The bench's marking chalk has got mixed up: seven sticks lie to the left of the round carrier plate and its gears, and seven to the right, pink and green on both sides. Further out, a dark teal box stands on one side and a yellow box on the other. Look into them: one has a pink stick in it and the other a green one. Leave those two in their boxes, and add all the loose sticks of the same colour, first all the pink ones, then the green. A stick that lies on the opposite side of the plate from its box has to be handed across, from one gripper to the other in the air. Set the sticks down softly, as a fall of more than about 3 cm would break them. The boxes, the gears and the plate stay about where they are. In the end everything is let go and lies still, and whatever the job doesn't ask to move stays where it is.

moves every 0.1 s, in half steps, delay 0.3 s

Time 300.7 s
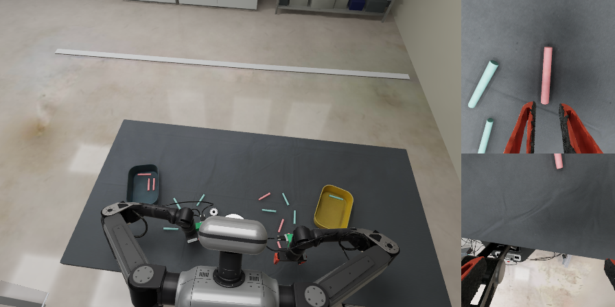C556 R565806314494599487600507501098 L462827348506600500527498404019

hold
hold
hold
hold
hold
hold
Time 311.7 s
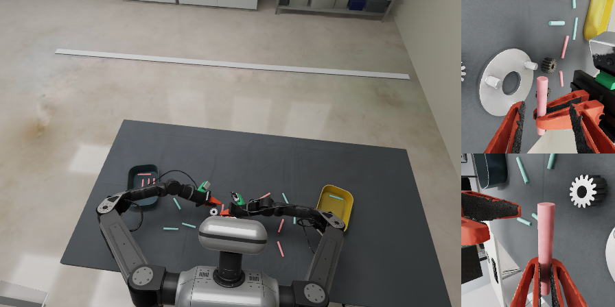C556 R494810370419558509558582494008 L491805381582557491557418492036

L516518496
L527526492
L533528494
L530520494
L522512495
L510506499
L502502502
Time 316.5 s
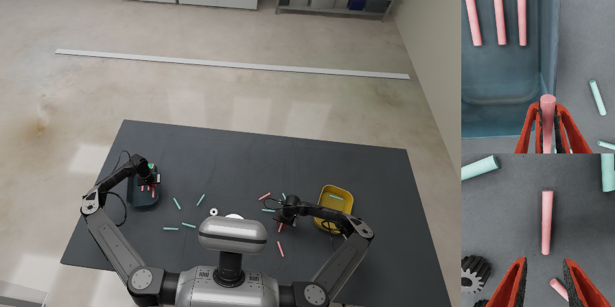C556 R567826363500600500591500459030 L402822410502600502599498512009

L508564503
L508546501
L506522503
L506510503
L504504503
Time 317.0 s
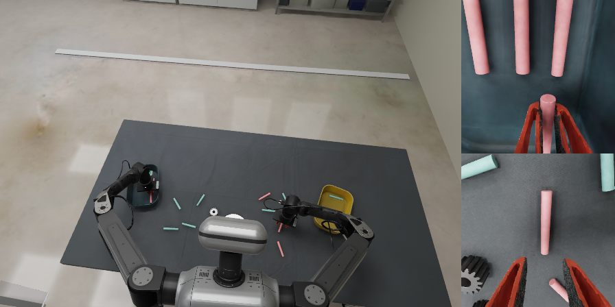C556 R568827363500600500591500459030 L401838410500600501599500511009

L504502503
L504502503
L504502503
L504502501
hold
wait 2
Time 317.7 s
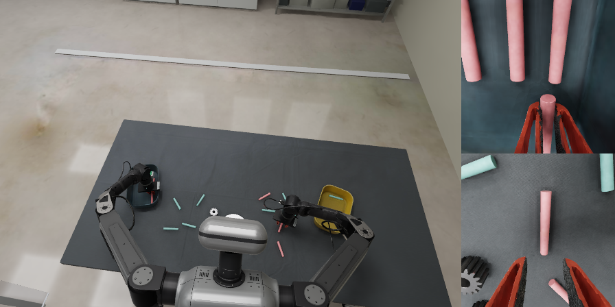C556 R568827363500600500591500459030 L402839410500600501599500511009

hold
R500520498 L500500500500500500514
R500540498500504500500 L500500500500500500511
R499556494 L500478500500500500508
R497564492 L500456500
R493550493 L496420499
R491536491 L488388502
R491518495 L486404502
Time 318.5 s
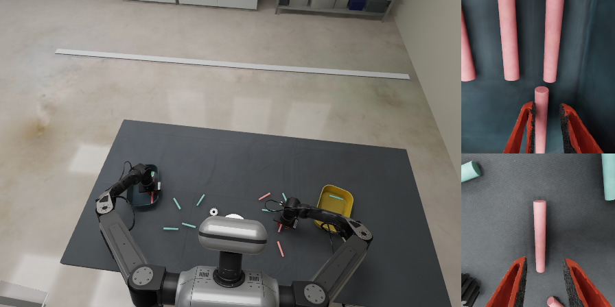C556 R570837363501600501590500457030 L404836410501600501600499510019

R494506499 L488434500
R496500501 L489466495
R496500501 L491486493
R494500501 L491494493
R494500501 L493496493
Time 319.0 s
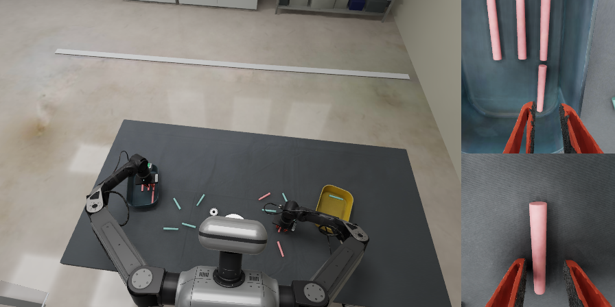C556 R569840362501600500590499457030 L403820411501600502600499510019

R496500501 L493496493
L494496497
L496496499
hold
hold
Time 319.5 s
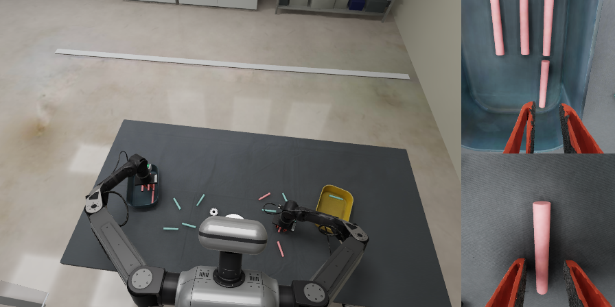C556 R568840363500600500590500457030 L402820410500600501599500510019

hold
hold
R500500500500500500470 L519496493500500498517
R500500500500500500470 L537494487499500494517
R500500500500500500484 L572488477500506484510
R500500500500500500493 L597482469501506476500
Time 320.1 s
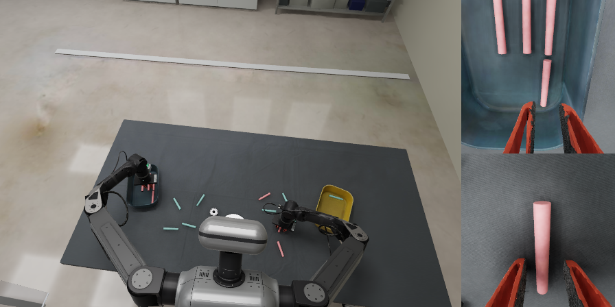C556 R568840363500600500590500457013 L404819409501600501599499511030

R496476501500500500493 L614478465504508465500
R490452501500500500493 L620478464503510459500
R453418508506494513493 L620478462503510457500
R420394518512490529493 L622478462502508455500
R386402525516486544493 L624478460502510451500
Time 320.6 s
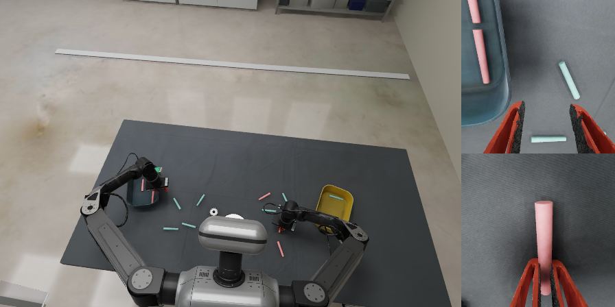C556 R567838361500600499590499457009 L427815401523597499597477506036

R369422529519484552493 L622480458500510452500
R356446523520480558493 L621486456500510454500
R349462515520478560493 L626486458500510454500
R346472512518480560493 L630490457501510458500
R343480506516480558493 L634494457499508462500
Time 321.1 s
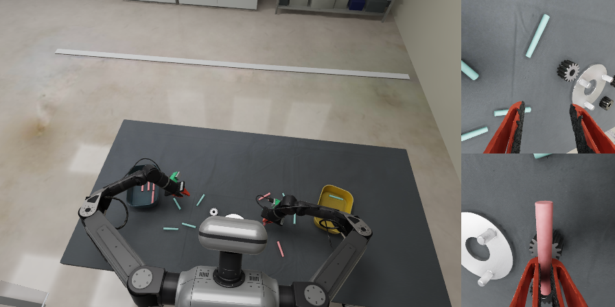C556 R539818367462592509587539470009 L457807391559580497580441498036

R356486506512482549493 L628502459500508468500
R363488501509484539493 L620510464499508474500
R397490499505490526493 L597522473500504486500
R425492496502492514493 L580530482499502494500
R461496497501496506493 L557526489
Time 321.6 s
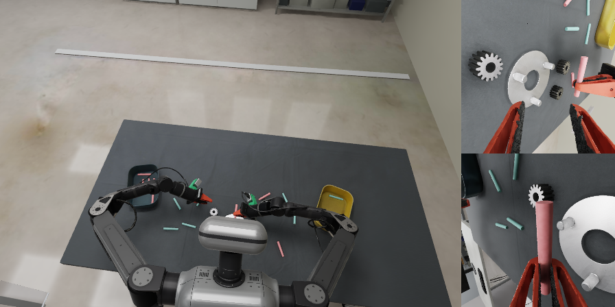C556 R504811371423563512562578491009 L485806382580560492559420493036

R484498500 L544520494
L524512501
L512506502
L506502503
L506502503
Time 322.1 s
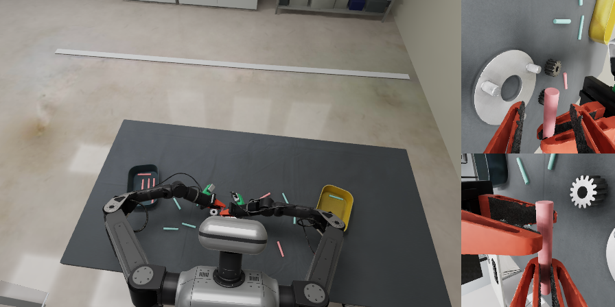C556 R494810370419558509558582494009 L497811379581558490558419493036

L506502503
L504502499
hold
hold
hold
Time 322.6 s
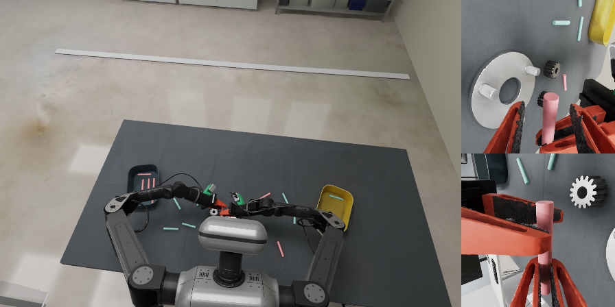C556 R494810370419558509558582494008 L498811379581558491557418493036

hold
L502500500502500500464
L500500500502500500464
L500500500500500500478
L498502498498500500492
L498502498500500500492
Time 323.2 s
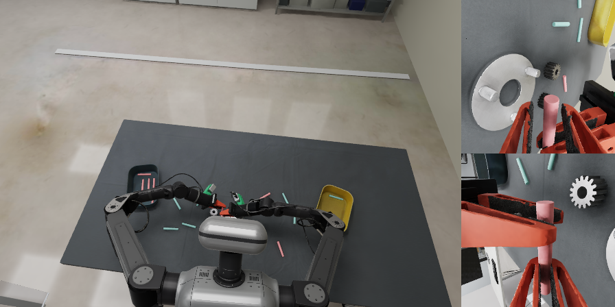C556 R494810370419558509558582494008 L498811380582557492557418492010

L500502498500500500492
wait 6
R500500500500500500523
R500500500500500500523
R500500500500500500517
L498498502
hold
hold
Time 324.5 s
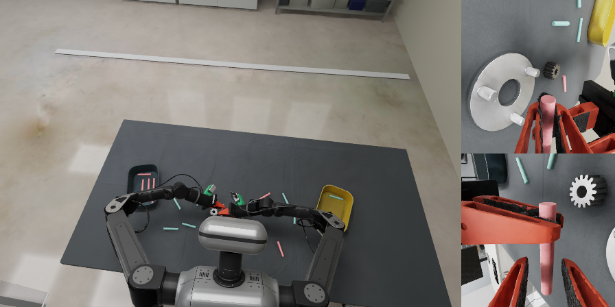C556 R494811370419558509557582494030 L498811379582557492557418493009

hold
R518490498
R534478496
R576482480502496486500 L482486502
R609488468505492473500 L463476507
R631500455505488461500 L418478519500498512492
R639510452506488453500 L381484531499494522492
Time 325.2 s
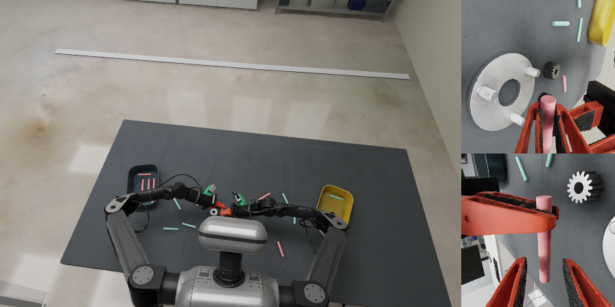C556 R502809366422562507562578495030 L497810379582557491556418493009

R636516446505484447500 L360494542502492530492
R632518443507482445500 L355504545500490534492
R626520442507480445500 L357510547501488540492
R623522440507480445500 L357512547502488544492
R621528438505482447500 L359512544502490544492
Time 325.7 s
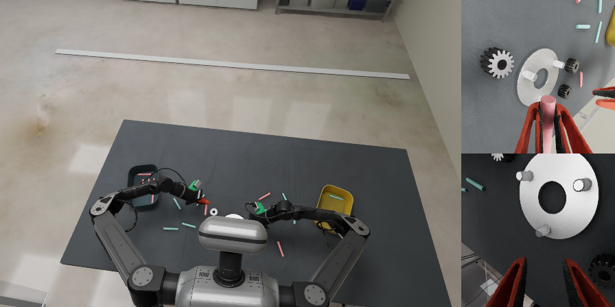C556 R530813352451587500587549506030 L472809385570571493571429495009

R619532436504482451500 L360512544500488546492
R603542438501486462500 L360512544500488546492
R589548442498490472500 L362512544502488544492
R559548458498496484500 L362514542501488542492
R535542471497500492500 L360514540499490540492
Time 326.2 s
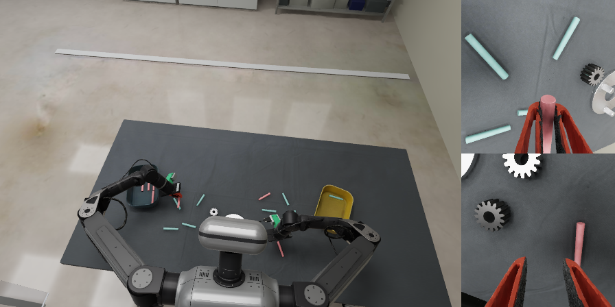C556 R559819340493600502597507523030 L437813396538593499593462502009

R514526482 L366528539499492536492
R507512489 L376542540500492532492
R503504496 L415568527499494520492
L445590511495498511492
L480590505
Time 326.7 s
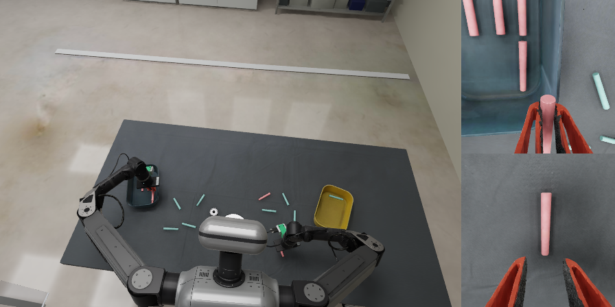C556 R567826334500600501597500525030 L400820408503600503599496511009

L502578504
L510556503
L508542501
L504520503
L504510503
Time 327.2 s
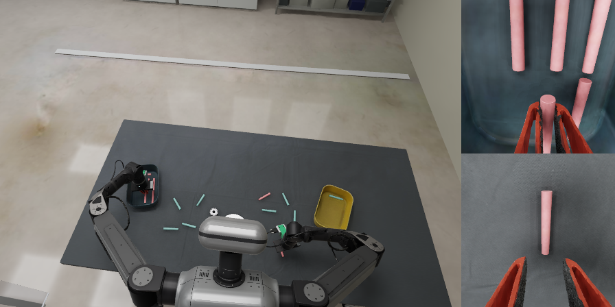C556 R567827333500600501597500525030 L395838409500600500599500512009

L504502503
L506502503
L504502503
L504502503
L504502501
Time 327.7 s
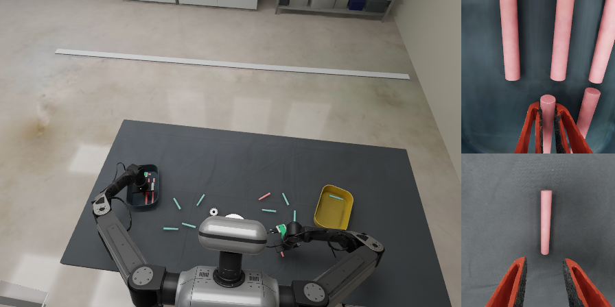C556 R567827333500600501597500526030 L394839409500600500599500512009

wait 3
R500520500 L500500500500500500514
R502540502 L500500500500500500511
R501556496 L500478500500500500508
R497562492 L500456500
R495550491 L498420498
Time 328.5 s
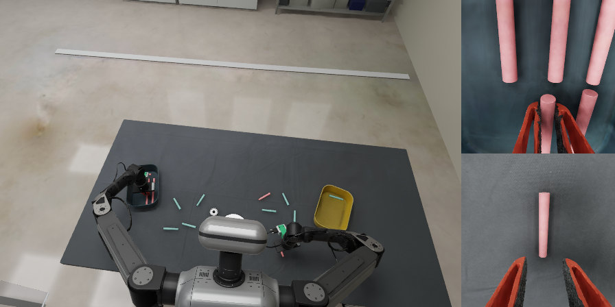C556 R569831334501600502597499525030 L395839409500600501599500511019

R493536493 L488388502
R494518497 L488404502
R496508499 L488432498
R494502499 L491466495
R494500501 L491486493
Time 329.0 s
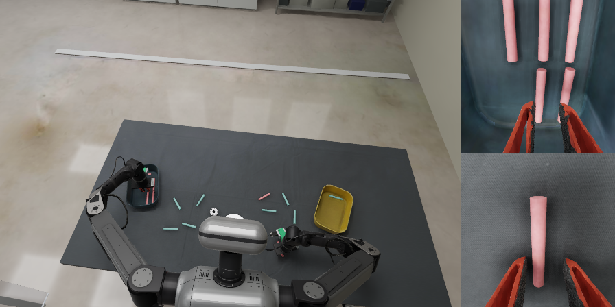C556 R569840334501600501597499525030 L396823410501600502599499510019

R496500501 L493496493
R496500501 L493496493
R496500501 L493496493
L493496493
L496496497
L498496498
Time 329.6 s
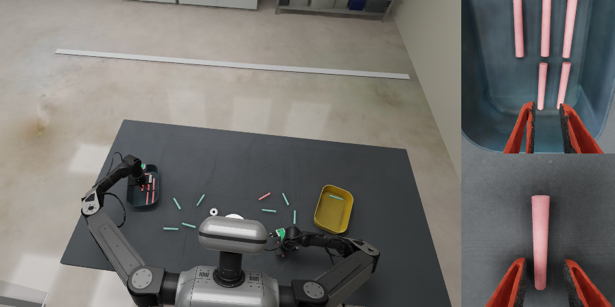C556 R569840333501600501597499525030 L396820409500600501599500510019

hold
hold
hold
hold
R500500502500502500470 L518496496502500498517
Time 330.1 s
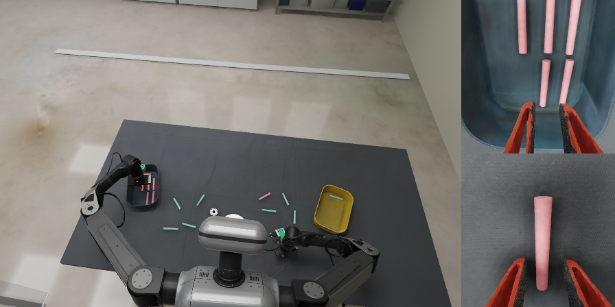C556 R568840333501600501597499525030 L395819409500600501599500511019

R500500502500502500470 L533494490501500494517
R500500502500502500484 L566490481500504486510
R500500500500500500493 L592484476501506480500
R496478502500500500493 L612482474502508471500
R495456505500500500493 L617480471504508467500
R465424523501504510493 L617480469503508463500
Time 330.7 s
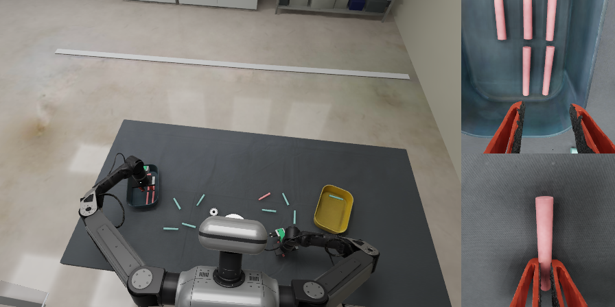C556 R568840333500600501597499525008 L407818404508600499599492510036

R437404540501508522493 L619478469503508459500
R403410565503510536493 L619478469503508457500
R387424575505514542493 L619482467503510457500
R377446578502516548493 L618484465501510458500
R373460575501516552493 L620486462501510458500
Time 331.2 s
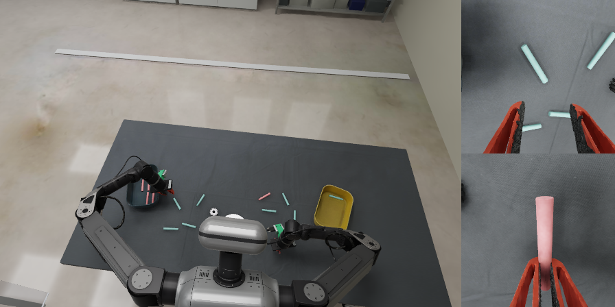C556 R554824339482598498597519517008 L439810396543590499590457502036

R372472573499518553493 L622486464501510458500
R371476565497518555493 L628488461501510460500
R369480561497516553493 L628492463499508464500
R368484557494516549493 L630496461500508468500
R377488548495512539493 L621504466501508474500
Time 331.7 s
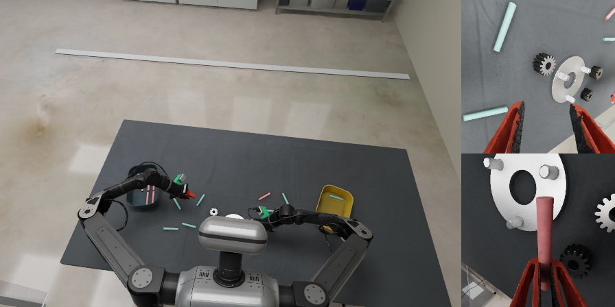C556 R522814358439579505579561503008 L468805387571570495570429496036

R386488541496508531493 L613512469499506480500
R413490527497504521493 L592522478500504488500
R438494516498500512493 L575530484501502494500
R466498504 L551528491
R486500500 L538520495
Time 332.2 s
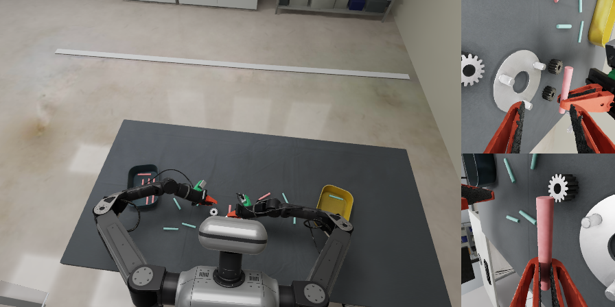C556 R499810370420560510559580494008 L490807381581558492558419493036

R498502496 L522510501
L512504502
L508502503
L506502503
L506502503
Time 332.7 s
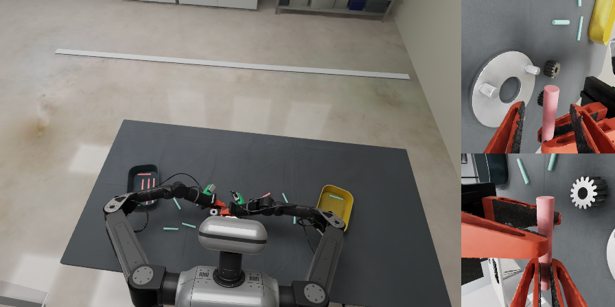C556 R494810370419558509557582494008 L497810379581558491557419493036

L506502503
L504502499
hold
hold
hold
hold
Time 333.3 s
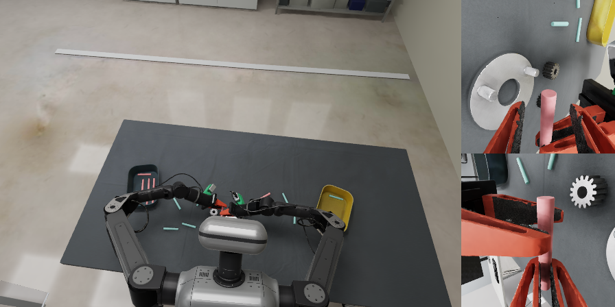C556 R494810370419558509557582494008 L498811380582557492557418493036

L502500500500500500464
L500500500500500500464
L500500500500500500478
L500500500500500500492
L500500500500500500492
L500500500500500500492
